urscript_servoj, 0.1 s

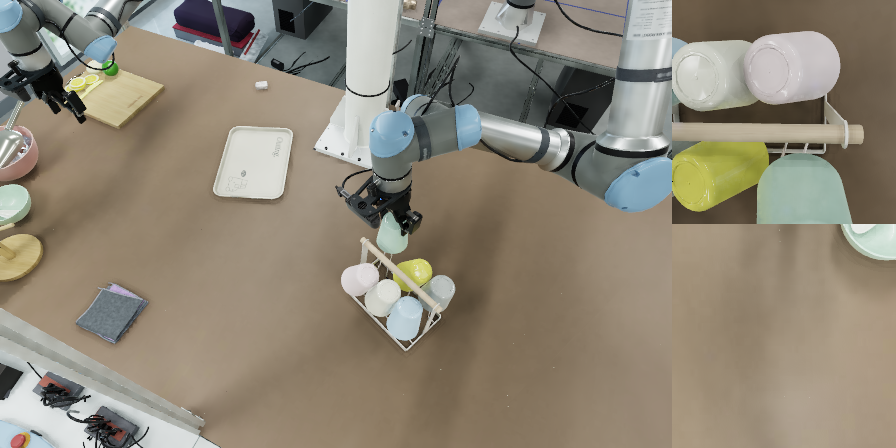R joints 80 -94 106 -89 132 16, 475 -708 224, 2 -2 -100, 0 -100 2, 88. L joints -44 -124 -113 -62 -120 -29, 440 247 227, -9 12 -99, -40 -91 -7, 62. Camera 977 342 1028, -50 -23 -83, -41 91 0
servoj([1.3926, -1.6388, 1.8415, -1.5588, 2.3019, 0.2709]) # right
rq_move(0) # right
servoj([-0.7679, -2.1606, -1.9659, -1.0779, -2.0928, -0.4993]) # left
rq_move(76) # left

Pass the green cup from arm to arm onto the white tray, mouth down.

servoj([1.3566, -1.6702, 1.8902, -1.4900, 2.2962, 0.3225]) # right
servoj([-0.7801, -2.1933, -1.9949, -1.0118, -2.0995, -0.4886]) # left
rq_move(192) # left
